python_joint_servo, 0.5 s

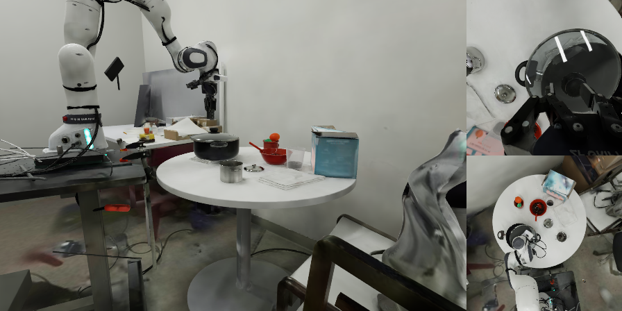R joints 3 12 1 -131 -3 144 8, 534 39 223, 0 -1 -100, 3 100 -1, 44. Camera 143 -1186 325, 38 90 -22, 92 -39 0
arm.servo_j([0.050, 0.215, 0.020, -2.282, -0.049, 2.513, 0.147])
arm.gripper.move(0.044)

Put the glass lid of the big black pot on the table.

arm.servo_j([0.085, 0.290, 0.038, -2.159, -0.049, 2.456, 0.203])
arm.gripper.move(0.072)
